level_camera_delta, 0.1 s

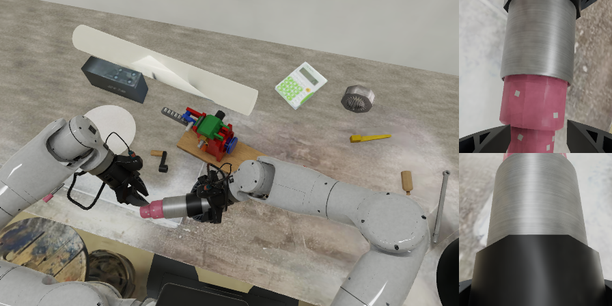R -94 926 226, -70 71 -8, -12 0 99, 68. L -238 875 232, 47 82 -31, 20 -45 -87, 44. Camera 965, 0 92 39, 100 0 0

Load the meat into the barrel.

R500500500500500500459 L469493490501480485473
